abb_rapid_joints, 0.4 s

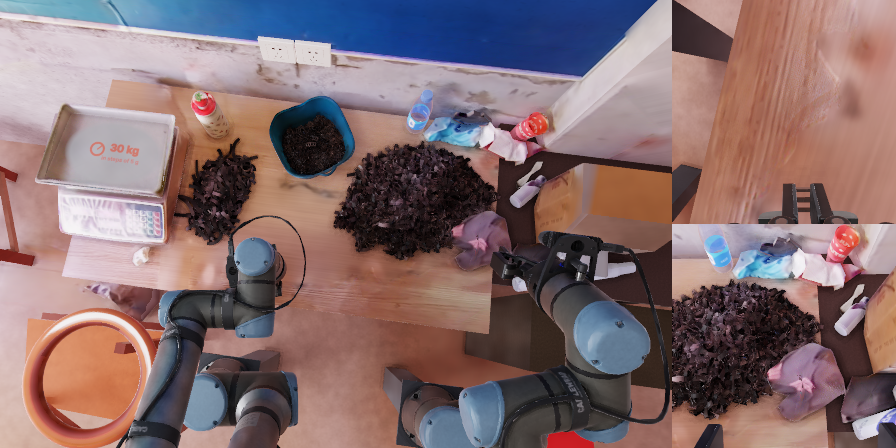R joints -72 -54 -111 -78 83 16, 372 -329 425, 49 -1 -87, -1 -100 0, 87. L joints -82 -74 -143 -54 89 -99, 308 171 75, -1 0 -100, 96 28 -1, 11. Camera 210 3 1254, 21 3 -98, 13 -99 0
T_ROB_R: MoveAbsJ [-72.1,-53.6,-111.3,-78.2,82.5,15.7], vmax, fine, tool0;
T_ROB_R: g_MoveTo 87.4;
T_ROB_L: MoveAbsJ [-82.2,-73.8,-142.9,-54.4,88.6,-98.7], vmax, fine, tool0;
T_ROB_L: g_MoveTo 11.3;

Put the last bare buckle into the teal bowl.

T_ROB_R: g_MoveTo 87.5;
T_ROB_L: MoveAbsJ [-82.5,-74.0,-140.9,-56.0,88.5,-99.0], vmax, fine, tool0;
T_ROB_L: g_MoveTo 0.4;
